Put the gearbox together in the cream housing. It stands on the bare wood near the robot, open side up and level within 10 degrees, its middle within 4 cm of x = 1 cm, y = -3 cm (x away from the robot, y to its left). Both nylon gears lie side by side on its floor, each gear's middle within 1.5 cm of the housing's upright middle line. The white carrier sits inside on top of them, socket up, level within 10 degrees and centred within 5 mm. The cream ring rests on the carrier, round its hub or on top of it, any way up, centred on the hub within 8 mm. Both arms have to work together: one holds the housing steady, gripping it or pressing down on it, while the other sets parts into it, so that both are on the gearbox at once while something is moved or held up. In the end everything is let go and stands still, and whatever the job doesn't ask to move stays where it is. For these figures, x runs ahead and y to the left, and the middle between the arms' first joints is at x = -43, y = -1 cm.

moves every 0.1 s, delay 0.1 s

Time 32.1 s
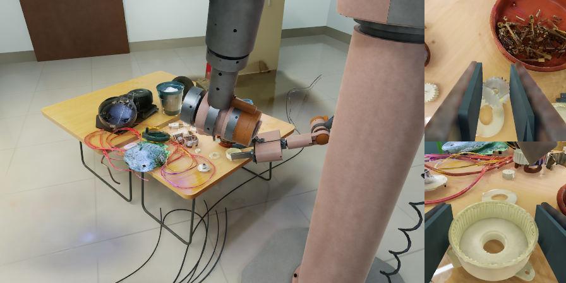C532 R518659480404527512513501599052e639574471 L507651490503578562600501493017e496562368

L532488485500517499500
L524492488500515500500
L515503491500509500500e507506493
L510513493e520511492
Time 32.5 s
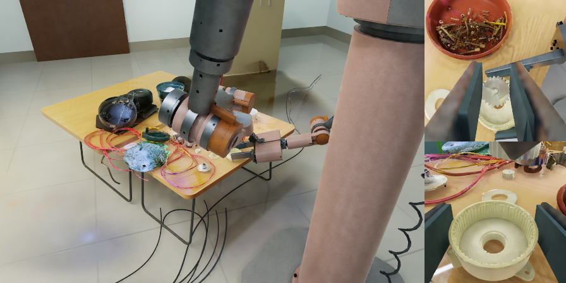C532 R518659480404527512513501599052e639574471 L519647484519578560595500469017e490562363

L507516495
L505514497
L503511497e518507496
L502508498e521508495
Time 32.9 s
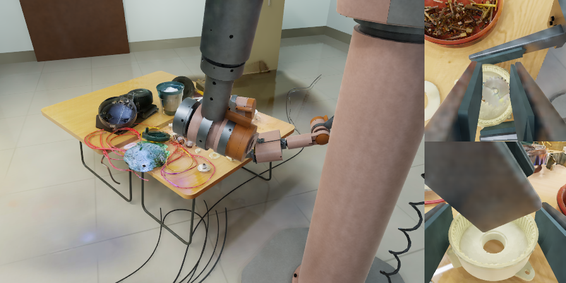C532 R518659480404527512513501599052e639574471 L521653482520578559595500469017e495565361

L503504499
hold
hold
hold
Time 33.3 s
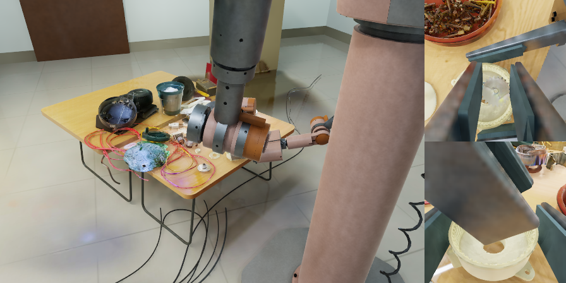C532 R518659480404527512513500599052e639574471 L522654482520578559595499469017e500566361

hold
L500503502
L500505503
L500506502e513503502
L501505501e515504500
L500503500
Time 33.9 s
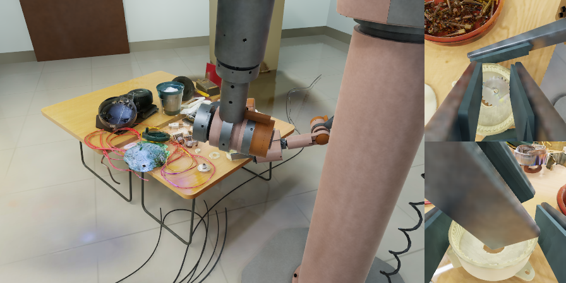C532 R518659480404527512513500599052e639574471 L521656483520578559595500468017e502567362

L501501499
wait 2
L501502500
L502502500
hold
